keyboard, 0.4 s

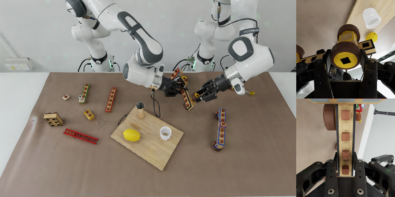R 198 724 581, 86 50 7, 48 -86 18, 32. L 251 688 513, -69 72 -6, -22 -29 -93, 52. Camera 897, 0 81 59, 100 -1 0

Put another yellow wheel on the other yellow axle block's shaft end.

R> x32 L> a1 s1 x40
